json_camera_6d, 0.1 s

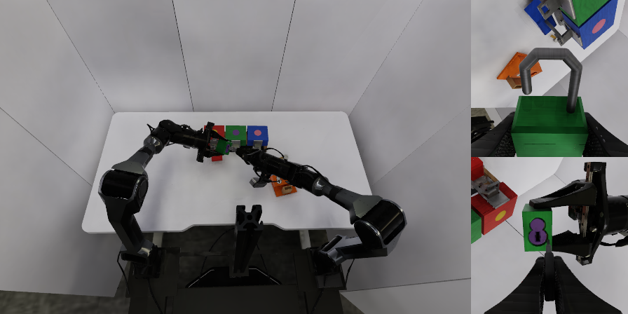R 17 -17 875, -76 -33 56, -57 -7 -82, 7. L -50 -40 934, 81 19 55, 31 -94 -14, 48. Camera 1003, 2 -50 -86
{"right": {"position": [0.017, -0.017, 0.875], "rotation": [-0.308, 0.942, 0.134, -0.574, -0.071, -0.816], "gripper": 0.007}, "left": {"position": [-0.050, -0.040, 0.934], "rotation": [-0.487, -0.287, 0.825, 0.314, -0.939, -0.141], "gripper": 0.048}}

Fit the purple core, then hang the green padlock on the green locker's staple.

{"right": {"position": [0.024, -0.015, 0.880], "rotation": [-0.312, 0.941, 0.133, -0.594, -0.083, -0.800], "gripper": 0.000}, "left": {"position": [-0.050, -0.040, 0.934], "rotation": [-0.488, -0.287, 0.825, 0.314, -0.939, -0.141], "gripper": 0.005}}
